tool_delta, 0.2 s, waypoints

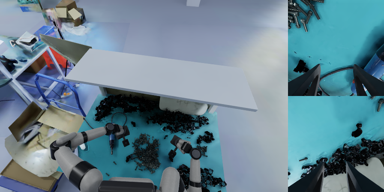R 256 1043 437, 1 87 49, -83 -26 48, 32. L -147 1055 491, 5 98 17, -91 11 -40, 50. Camera 1155, 1 76 65, 100 -1 0

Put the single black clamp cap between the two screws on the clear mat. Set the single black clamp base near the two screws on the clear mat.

R491535536518524513498 L462453514502495520509
